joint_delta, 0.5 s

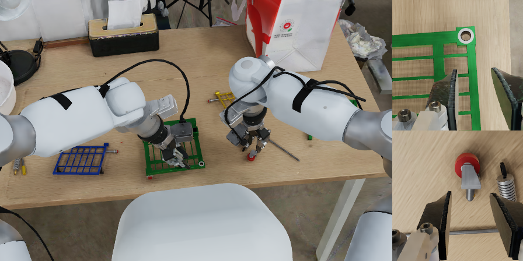R joints 34 54 -74 77 -3 -8 -80, 580 -235 46, 10 -15 -98, 84 54 0, 29. L joints -50 -71 100 -78 -77 23 41, 541 -41 65, 2 -46 -89, -100 -3 0, 26. Camera -122 22 1037, 62 -8 -78, -13 -99 0

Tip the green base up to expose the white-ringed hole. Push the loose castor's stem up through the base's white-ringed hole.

R519513435488541500549499 L517484508509495491485499
